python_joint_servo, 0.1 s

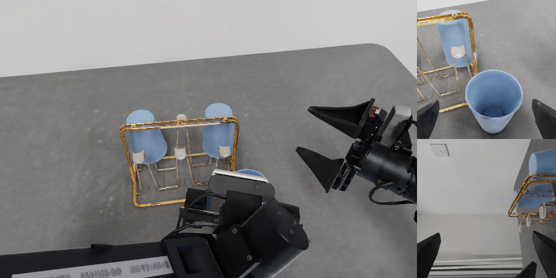R joints 0 46 19 30 -47 91, 274 -176 251, 69 72 0, 0 0 -100, 88. L joints -74 95 61 -8 -48 -32, 234 -66 163, 83 -28 -48, -33 -94 -2, 89. Camera -42 35 623, 66 -11 -74, -16 -99 0
right.servo_j([0.002, 0.796, 0.323, 0.529, -0.814, 1.592])
right.gripper.move(0.088)
left.servo_j([-1.299, 1.653, 1.064, -0.147, -0.833, -0.566])
left.gripper.move(0.089)

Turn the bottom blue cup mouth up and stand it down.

left.servo_j([-1.304, 1.624, 1.099, -0.219, -0.840, -0.580])
left.gripper.move(0.090)
